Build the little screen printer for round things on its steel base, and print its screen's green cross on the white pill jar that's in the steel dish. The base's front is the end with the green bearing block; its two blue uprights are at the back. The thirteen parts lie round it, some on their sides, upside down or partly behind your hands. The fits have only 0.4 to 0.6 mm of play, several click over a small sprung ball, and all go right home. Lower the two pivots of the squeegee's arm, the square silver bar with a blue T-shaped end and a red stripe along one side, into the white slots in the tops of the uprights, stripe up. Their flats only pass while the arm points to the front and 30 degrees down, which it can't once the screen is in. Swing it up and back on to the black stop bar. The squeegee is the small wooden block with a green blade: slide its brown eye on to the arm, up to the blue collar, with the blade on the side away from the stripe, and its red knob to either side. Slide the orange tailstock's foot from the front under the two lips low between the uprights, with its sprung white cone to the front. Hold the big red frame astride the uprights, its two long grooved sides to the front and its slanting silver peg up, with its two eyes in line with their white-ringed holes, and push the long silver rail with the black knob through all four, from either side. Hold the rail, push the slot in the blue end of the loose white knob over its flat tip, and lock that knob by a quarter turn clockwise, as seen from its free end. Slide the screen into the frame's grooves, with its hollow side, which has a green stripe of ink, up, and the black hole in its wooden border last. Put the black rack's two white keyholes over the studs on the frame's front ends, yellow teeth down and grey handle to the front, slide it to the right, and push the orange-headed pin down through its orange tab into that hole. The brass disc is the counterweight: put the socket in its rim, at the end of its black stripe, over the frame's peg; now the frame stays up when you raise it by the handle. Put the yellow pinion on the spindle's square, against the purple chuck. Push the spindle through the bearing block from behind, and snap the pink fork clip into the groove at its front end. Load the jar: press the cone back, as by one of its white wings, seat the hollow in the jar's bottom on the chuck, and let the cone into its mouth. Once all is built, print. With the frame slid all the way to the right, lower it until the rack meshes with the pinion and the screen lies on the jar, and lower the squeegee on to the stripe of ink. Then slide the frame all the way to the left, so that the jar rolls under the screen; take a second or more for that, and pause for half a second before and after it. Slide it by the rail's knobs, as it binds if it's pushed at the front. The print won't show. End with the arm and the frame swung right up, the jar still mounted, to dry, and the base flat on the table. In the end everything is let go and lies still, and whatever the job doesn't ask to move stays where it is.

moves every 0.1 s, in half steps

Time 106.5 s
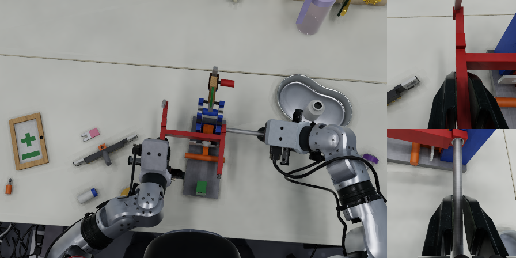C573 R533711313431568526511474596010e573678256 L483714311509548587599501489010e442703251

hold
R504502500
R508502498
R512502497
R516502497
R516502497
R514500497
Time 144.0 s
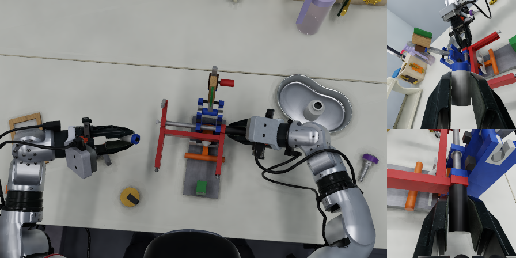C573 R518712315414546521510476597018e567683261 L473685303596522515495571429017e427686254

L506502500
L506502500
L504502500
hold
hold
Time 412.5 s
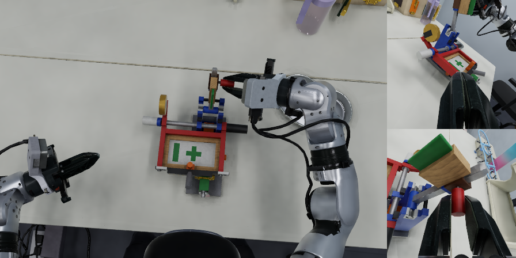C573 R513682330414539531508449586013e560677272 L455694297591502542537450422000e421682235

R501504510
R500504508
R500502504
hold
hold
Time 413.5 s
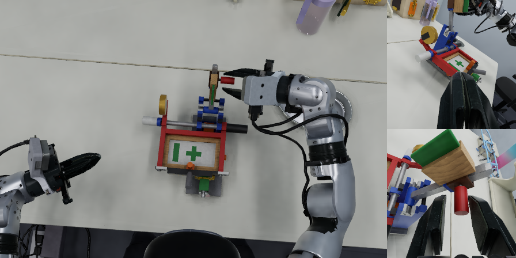C573 R514684331414541530506450586025e558676273 L456693297591503541538456419000e421682234

R510490497 L533500484539506526514
R510488497502500504500 L539504484541506526509
R520484493 L543510482541506526513
R531478488 L545514478541506526507
R537476484 L545516478541508526513
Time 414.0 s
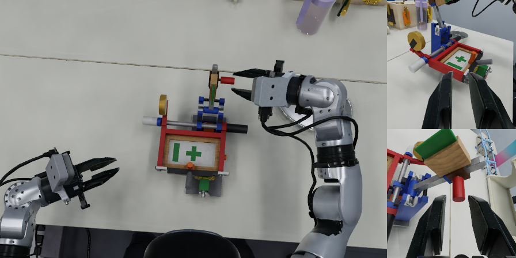C573 R519682330415542531507449586025e560675271 L465695292592509538539492408018e422685230

R535474482 L547520476541508526509
R521482487 L549524476539508526513
R508488494 L551526473539508526509
R500492498 L553526475537508524505
R502494500 L553526473537508524500
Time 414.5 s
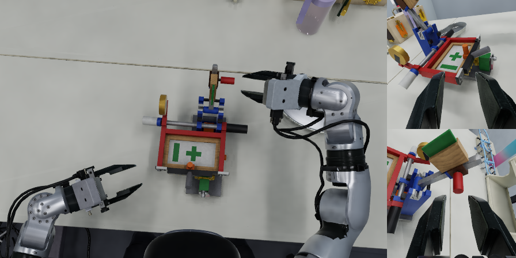C573 R522680328414541531506449586025e563675270 L475699288591515538533527409033e425689227

R502494500 L553526473537508524500
R502494500 L551526473537508524500
R500496500 L537518480525506517500
L533516482521506515500
L531514484521506513500
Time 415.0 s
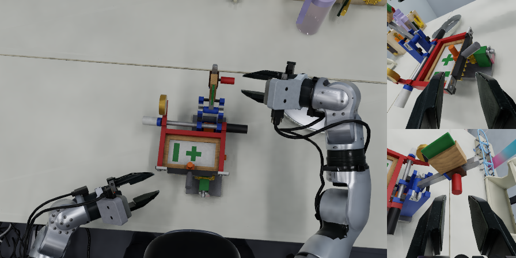C573 R522679328414540531507449586025e563675270 L483703285590520538524551417033e428692225

Re506492498 L533514484521506513500
Re506490498 L527510487516506509500
L523508489512506507500
L524506493512504507500
L524506493514504507500
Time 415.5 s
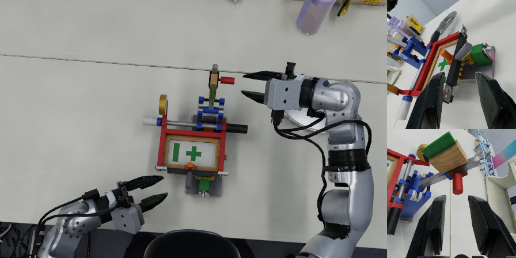C573 R522679328413540531507449586025e563674270 L487705284589523539517563424033e429694225

L524508493514504507500
L524508493512504507500
L522504491510506503500
L516502491504504502500
L512502491
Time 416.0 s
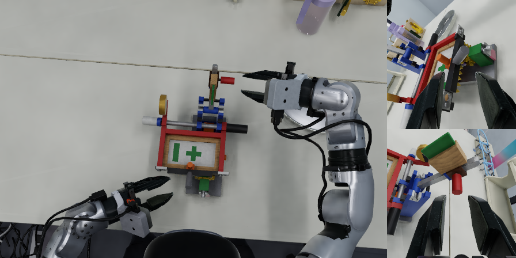C573 R522679328414540531507449586025e564674270 L489707284588525540512569429033e430696225

L510500492
L510500492
L508500492
L506502494
L504500496
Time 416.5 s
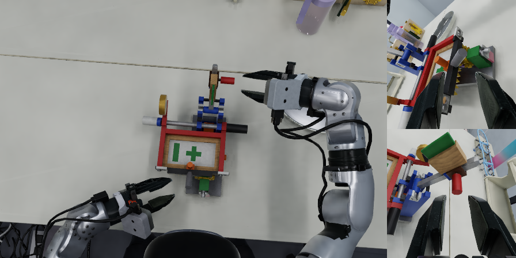C573 R522679328414540531507449586025e564673270 L490707283589525539512569429033e431696225

hold
hold
hold
hold
L514504507
L529508513
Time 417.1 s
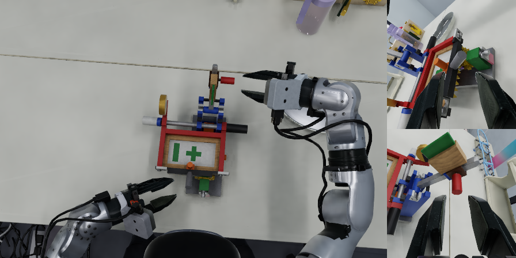C573 R522679328414540531507449586025e564673270 L492707284589524539513569429033e431697226

L539510518
L541514518498500500500
L535514514
L525514511
L512502505494500500495
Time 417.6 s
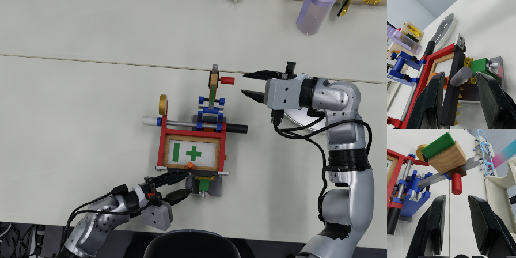C573 R522679328414540531507449586025e564673270 L499709287589524539513568428033e435701231

L506488506490500499495
L504468506480500493494
L502452508473500489494
L501442516465500488494
L501436522459498488494
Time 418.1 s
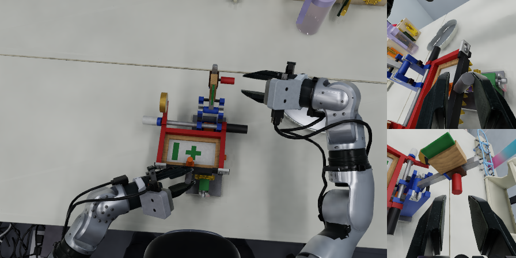C573 R522679328414540531507449586025e564673270 L500700289590525535517554418022e435701237

L500438530455498488494
L500444532453498488494
L498452540453498486495
L498454544451498486500
L499460554451496486500
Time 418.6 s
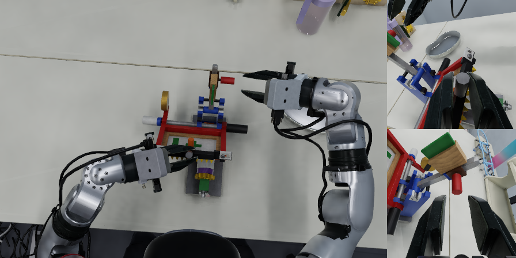C573 R522679328414540531507449586025e564673270 L501687298593526527521524405014e438698255

L499462556451496486500
L499470558455496486500
L499476556459498488500
L498482546469498490500
L500486538476498491500
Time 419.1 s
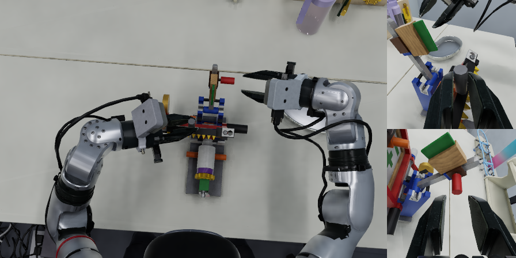C573 R522679328414540531507449586025e564673270 L502682309594525523525494403014e442692268

L504488530480500493500
L503486528484500493500
L503488520488502495500
L503488516490502495500
L503488516492500494500
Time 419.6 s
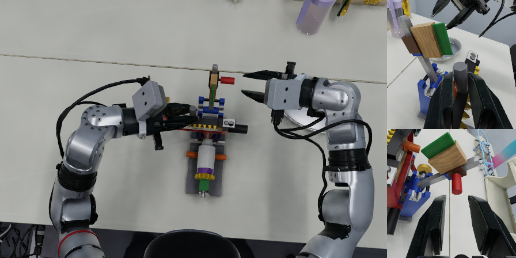C573 R522679328414540531507449586025e564673270 L502682314595525520525483405014e444690271

L503488518492500494500
L501490514494500496500
L501490512494500496500
L501490512496500496500
L501490510
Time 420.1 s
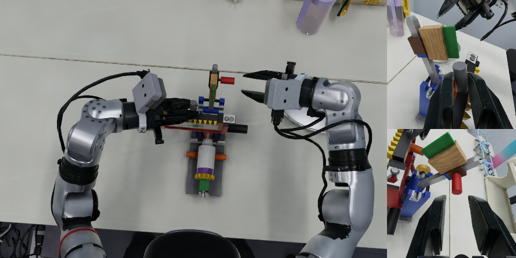C573 R522679328414540531507449586025e564673270 L502681316596523518524476406014e446688273

L500490508
L500490504
L502490504
L502490504
L502490504
L500490502
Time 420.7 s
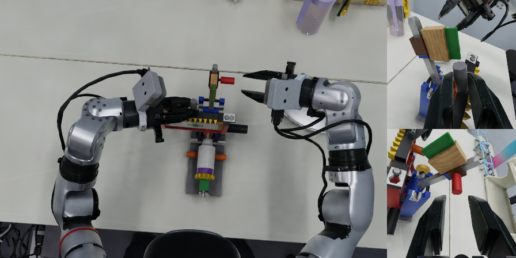C573 R522679328414540531507449586025e564673270 L502681317596523518524475406014e446688273

L500492502
L500492502
L500492502
L500492500
L500494500
L500494500
L500494500
L500494500
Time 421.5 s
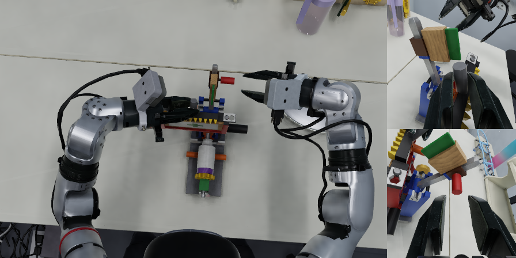C573 R522679328414540531507449586025e564673270 L502681317596523518524475406014e446688273

L500494500
hold
L498506500
L498504498
L500504500
L500504500
L500504500
L500504500
L500504500
L500504500498500500514
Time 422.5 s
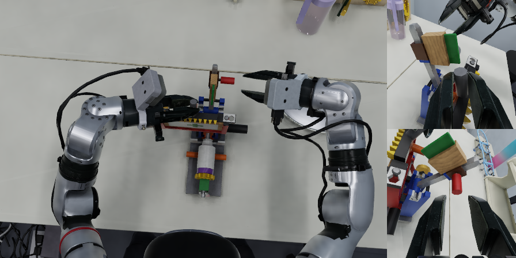C573 R522679328414540531507449586025e564673270 L502680317596522519524476406017e446687274

L500504500498500500514
L500502500498500500507
hold
hold
hold
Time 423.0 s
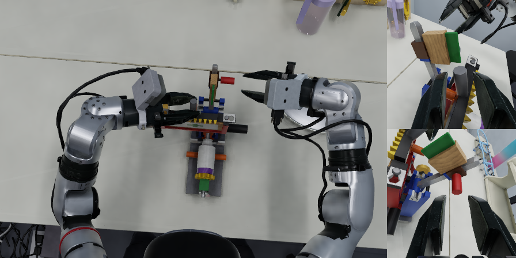C573 R522679328414540531507449586025e564673270 L502680317596523519524475406028e446687273

L498498498
L494496498
L490494499
L488492499504500500500
L480490497
L474490495
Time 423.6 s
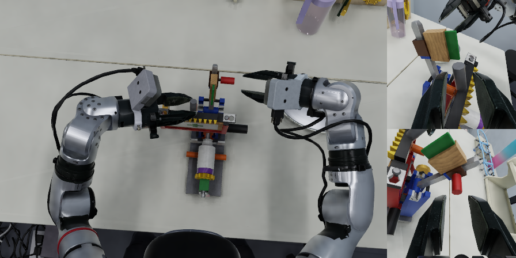C573 R522679328414540531507449586025e564673270 L500679316596523518524476406028e444687273

L472490495
L482490497
L486492497
L486492497
L482492497
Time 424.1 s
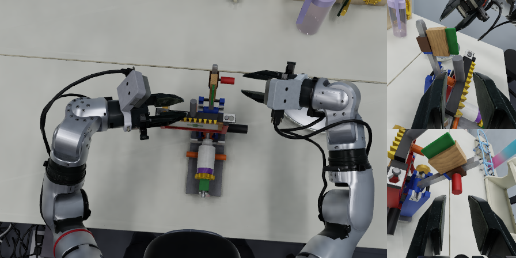C573 R522679328414540531507449586025e564673270 L496678316596522518524476406028e442686272

L482492497
L482494497
L486494499
L490494501
L494496500
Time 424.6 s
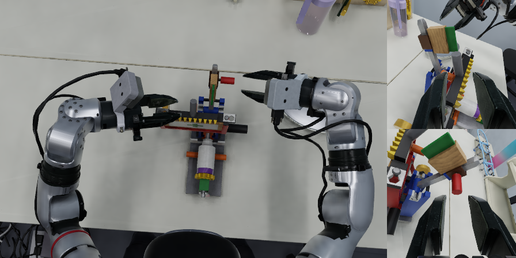C573 R522679328414540531507449586025e564673270 L494678315596522518523476406028e440685271

L496498502
L496498502
L496498502
hold
hold
